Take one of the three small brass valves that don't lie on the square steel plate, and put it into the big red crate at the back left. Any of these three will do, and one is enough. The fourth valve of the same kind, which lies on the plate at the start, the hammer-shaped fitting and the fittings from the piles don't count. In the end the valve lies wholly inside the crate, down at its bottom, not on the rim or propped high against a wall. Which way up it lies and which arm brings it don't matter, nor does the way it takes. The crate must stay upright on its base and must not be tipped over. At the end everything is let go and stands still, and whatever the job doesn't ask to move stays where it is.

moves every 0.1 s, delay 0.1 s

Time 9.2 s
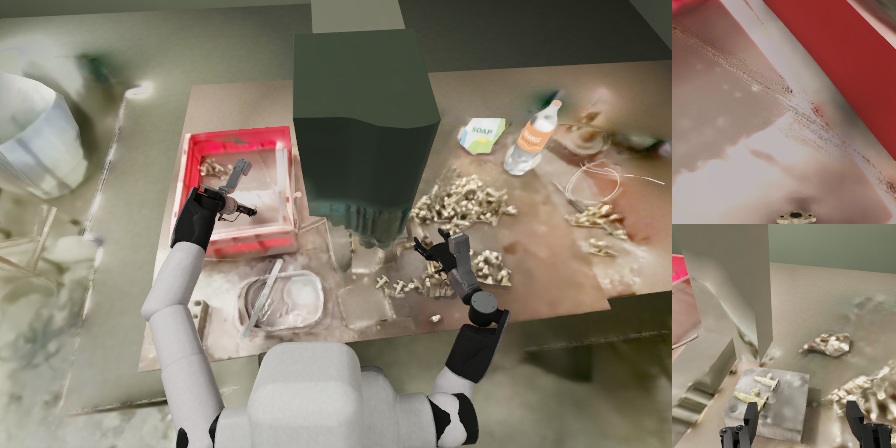C561 R564731366467528590594499534071e563758245 L420768412521589542589500455026e405694304

L502506501
L502503500
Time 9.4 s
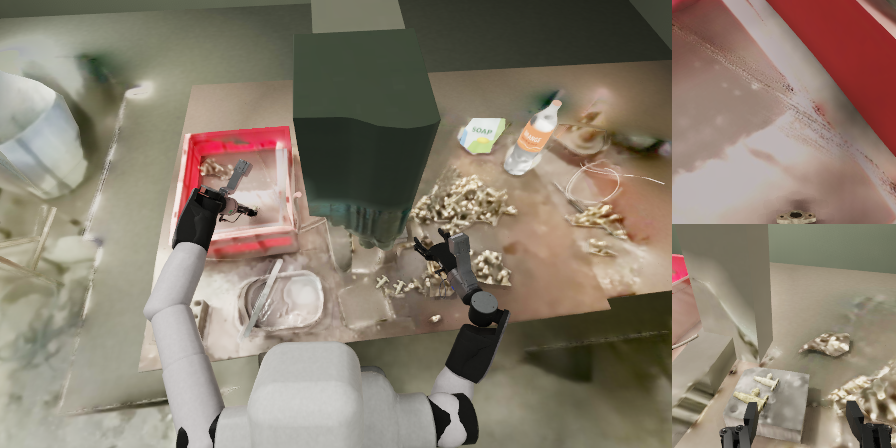C561 R564731366467528590594499534071e563758245 L420770412521589542589500455026e405694305

L502502499
L502502499
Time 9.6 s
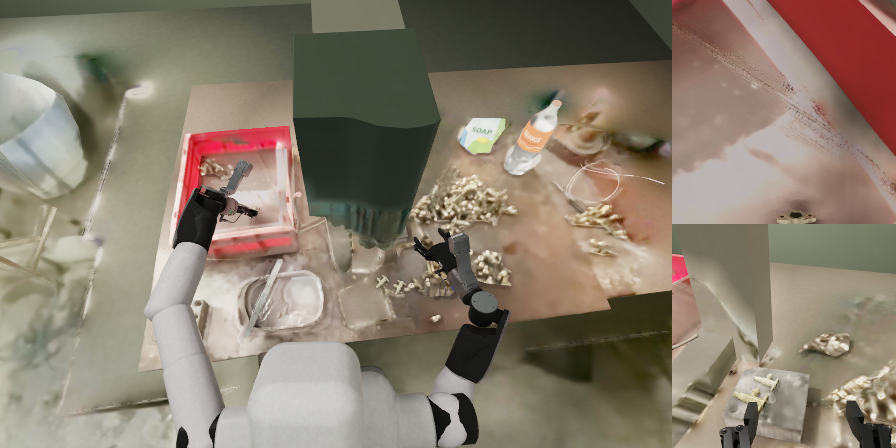C561 R564731366467528590594499534071e563758245 L420770412521589542589500455026e406695305

L501502500
hold
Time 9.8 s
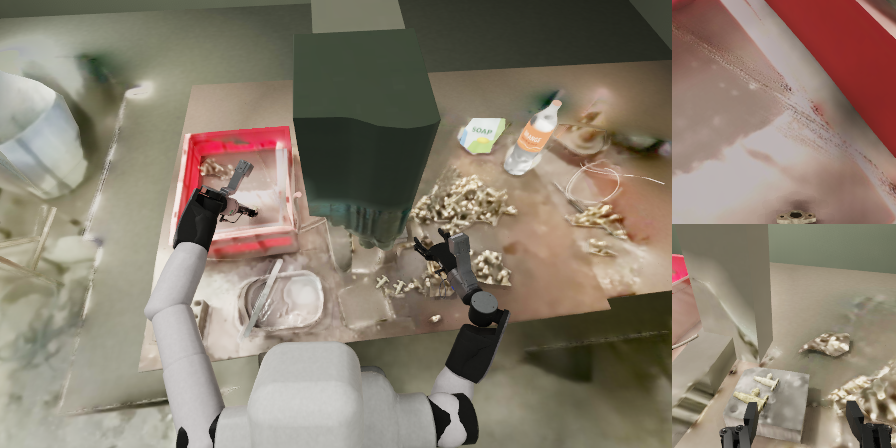C561 R564731366467528590594499534071e563758245 L420770412521589542589500455026e406695305

hold
L502501500
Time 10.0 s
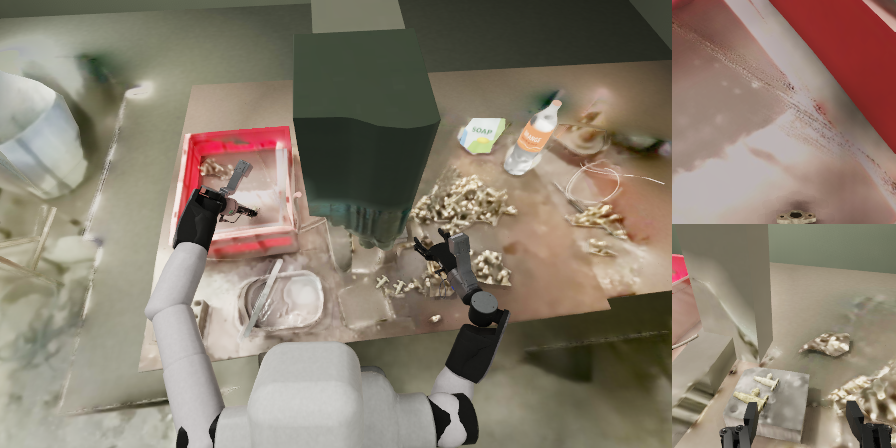C561 R564731366467528590594499534071e563758245 L420770412520589542589500455026e406695305

hold
L501500500500500500522
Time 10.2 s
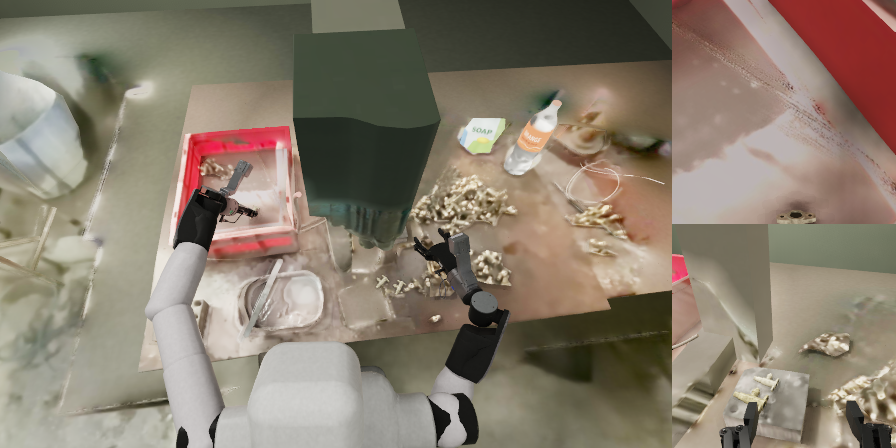C561 R564731366467528590594499534071e563758245 L420770412521589541589500455026e406695305

L501500500500500500522
L500500500500500500518
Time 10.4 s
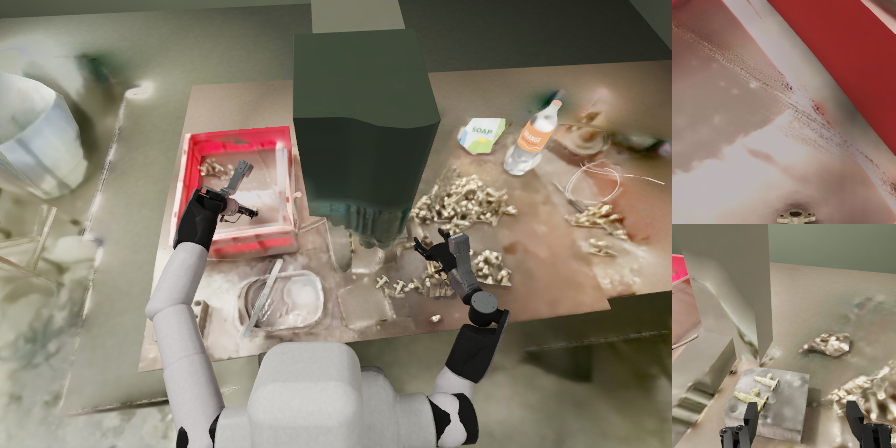C561 R564731366467528590594499534071e563758245 L420770412521589541589500455035e406695305

hold
hold
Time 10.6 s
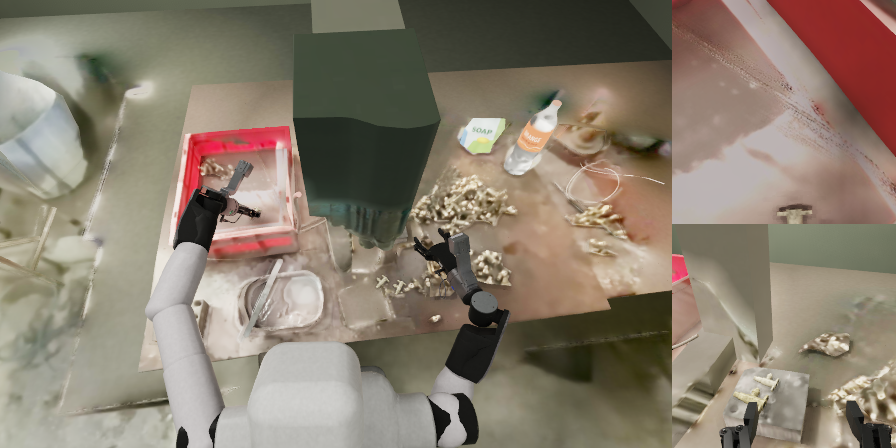C561 R564731366467528590594499534071e563758245 L420770412521589541589500455046e406695305

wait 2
L499493498
L499485497
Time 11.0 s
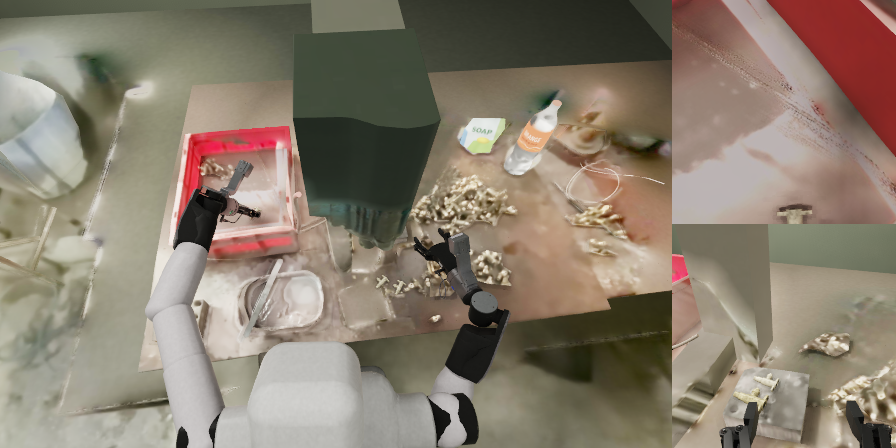C561 R564731366467528590594499534071e563758245 L420770412521589541589500455046e405695305

L496467494
L494454490
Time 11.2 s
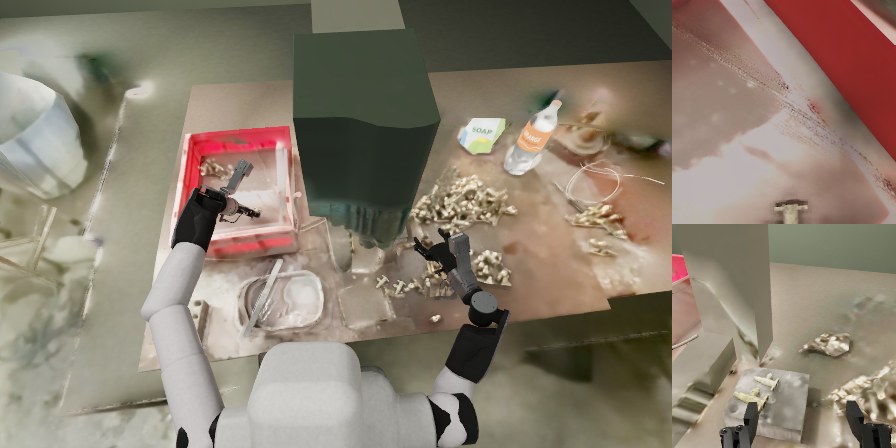C561 R564731366467528590594499534071e563758245 L420767410521589540589500455046e403693304

L491446486
L491445482
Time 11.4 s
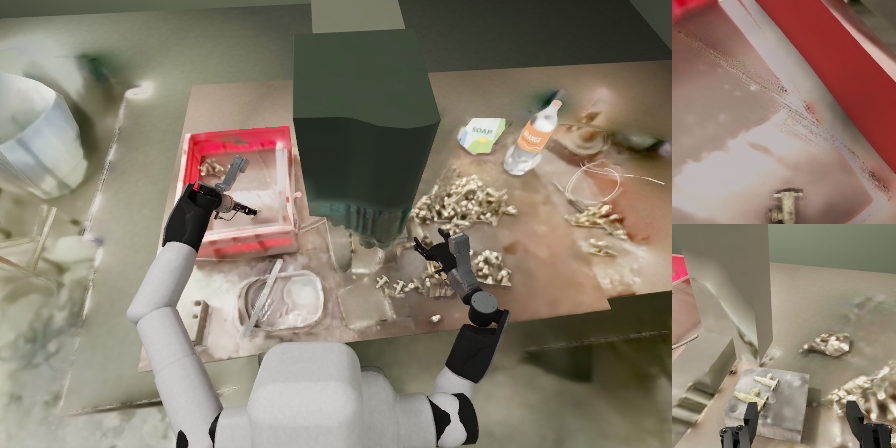C561 R564731366467528590594499534071e563758245 L419758408521589540589500455046e398689301

L491448481
L491451480
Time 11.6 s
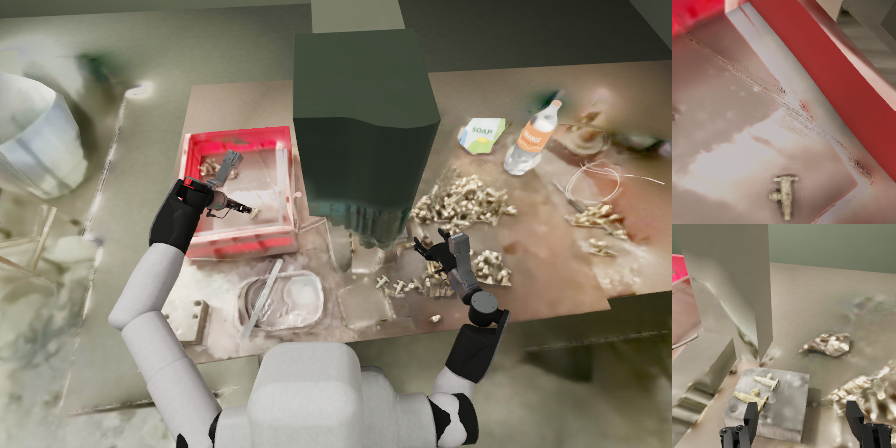C561 R564731366467528590594499534071e563758245 L417748404521589540589500455046e393684297

L493464485
L494475491
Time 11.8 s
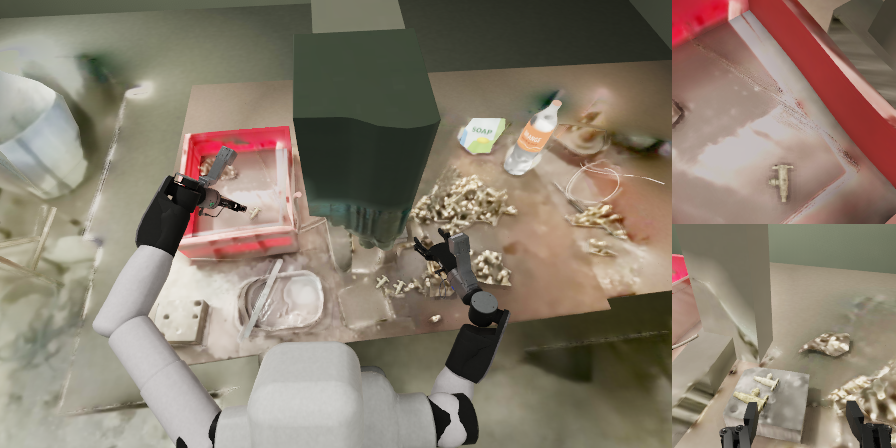C561 R564731366467528590594499534071e563758245 L416740400521589541589500455046e389681293

L497488495
L498494499
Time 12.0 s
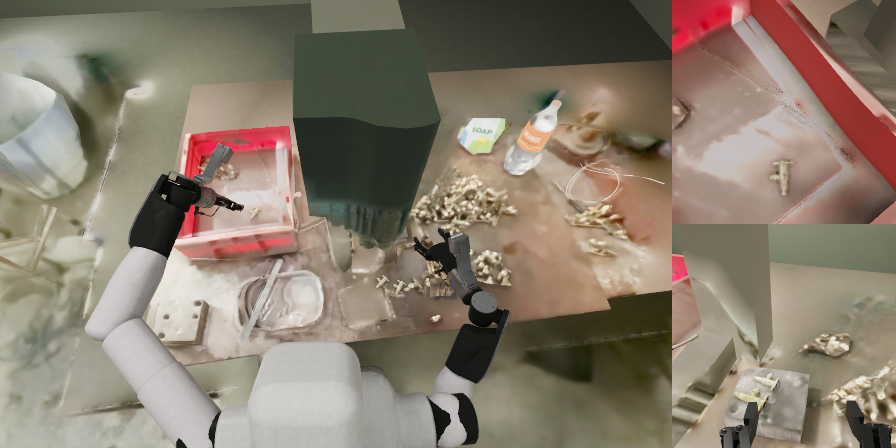C561 R564731366467528590594499534071e563758245 L415736398521589541589500455046e387679291

L499498500
L499498500
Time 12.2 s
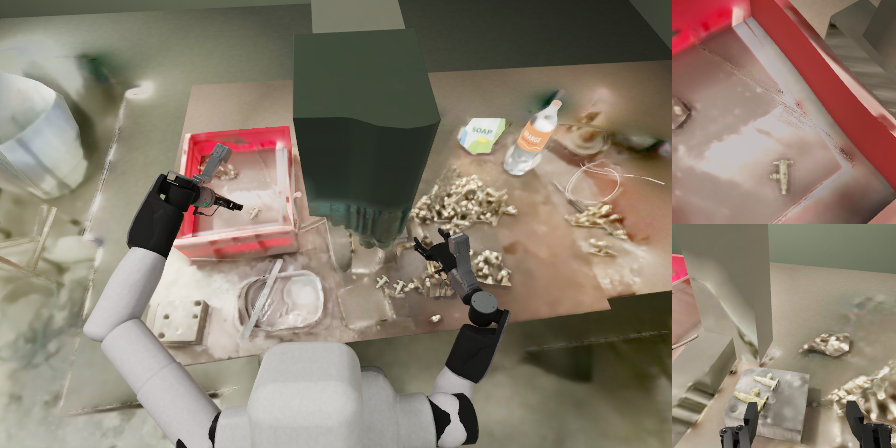C561 R564731366467528590594499534071e563758245 L415736398521589541589500455046e387679291

L499498500
L499498500
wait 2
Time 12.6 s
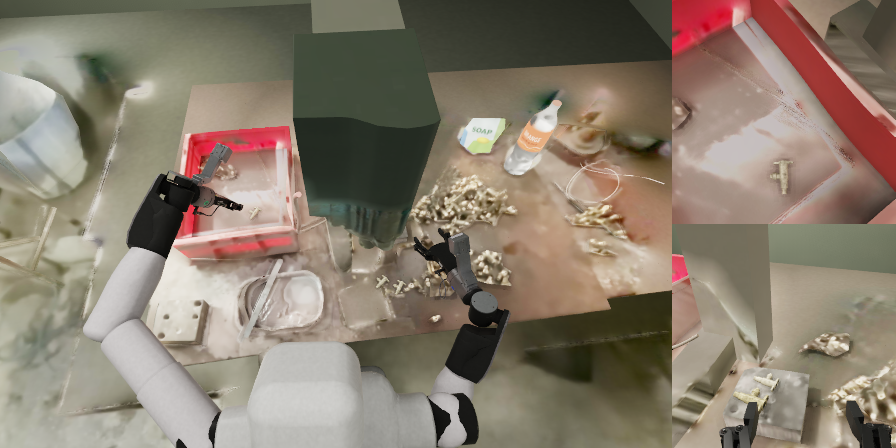C561 R564731366467528590594499534071e563758245 L415736398521589541589500455046e387679291

hold
hold
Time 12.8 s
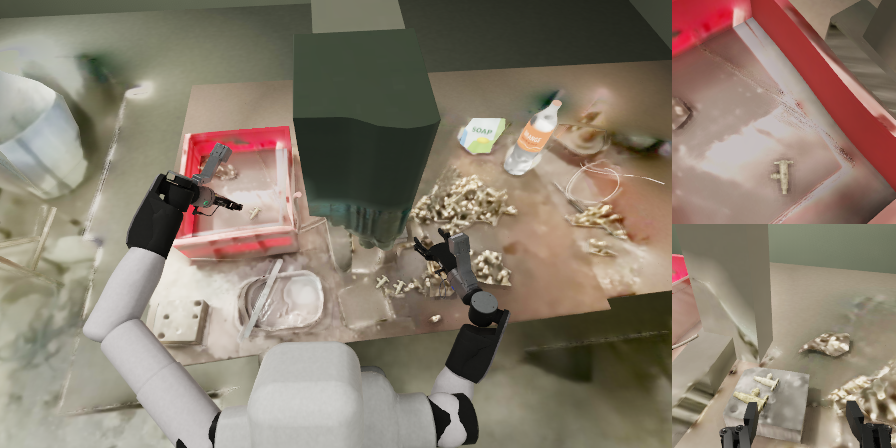C561 R564731366467528590594499534071e563758245 L415735398521589541589500455046e387679291

hold
hold
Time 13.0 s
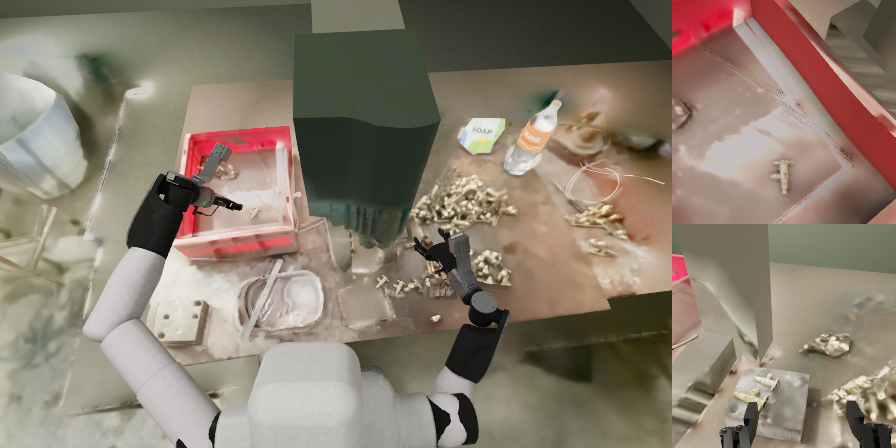C561 R564731366467528590594499534071e563758245 L415735398521589541589500455046e387679291

hold
hold
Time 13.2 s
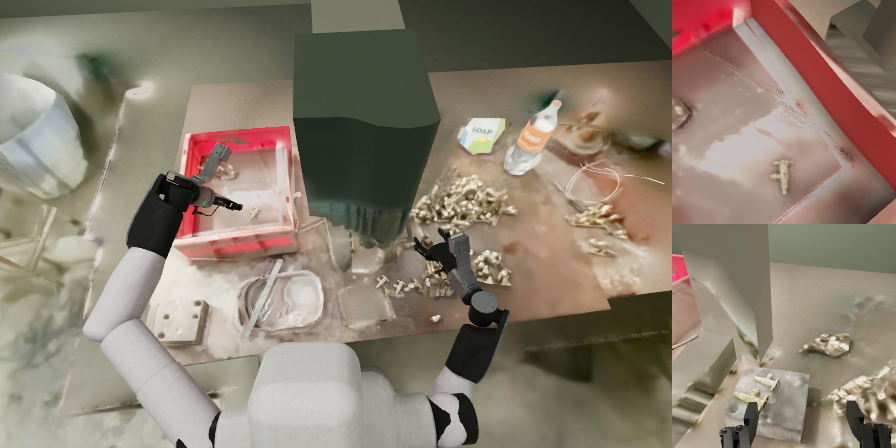C561 R564731366467528590594499534071e563758245 L415735398521589541589500455046e387679291

hold
hold
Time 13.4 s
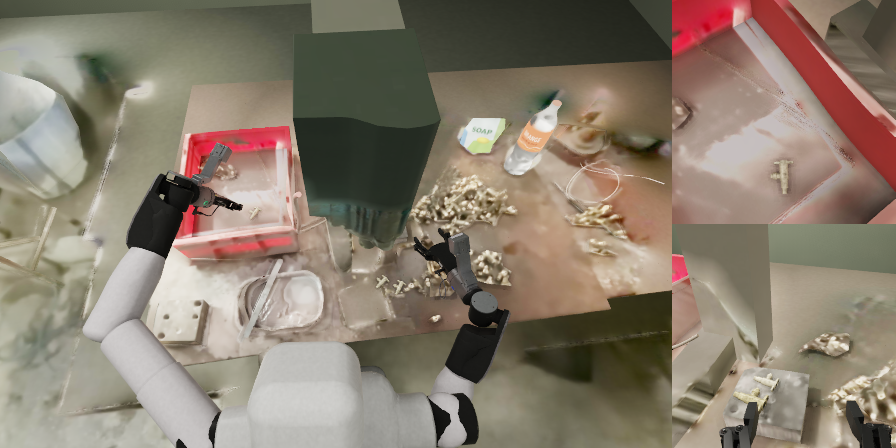C561 R564731366467528590594499534071e563758245 L415735398521589541589500455046e387679291

hold
hold
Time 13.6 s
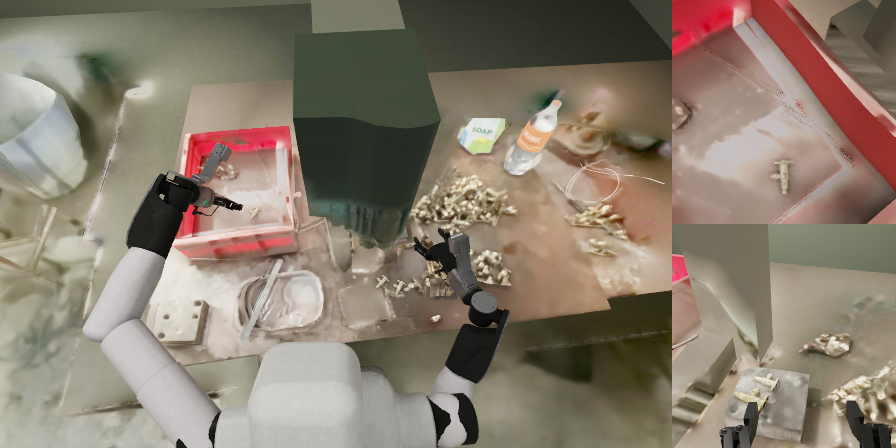C561 R564731366467528590594499534071e563758245 L415735398521589541589500455046e387679291

done
